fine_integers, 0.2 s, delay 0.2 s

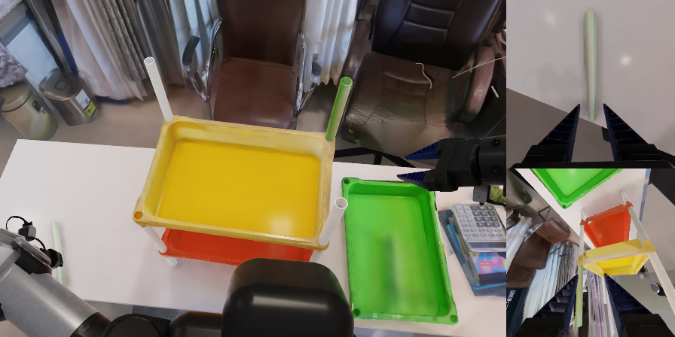R 422 -287 497, 28 58 -77, -90 44 0, 51. L 251 649 61, 19 9 -98, 42 -91 0, 47. Camera 7 2 1204, 48 5 -87, 8 -100 -1
42244,-28654,49696,-13334,21291,4851,5116,25094,64906,6118,-30054,-6682,-3131,4676

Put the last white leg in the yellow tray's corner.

42257,-28641,49714,-13330,21292,4853,5192,25214,64893,5754,-30074,-6604,-3128,4630
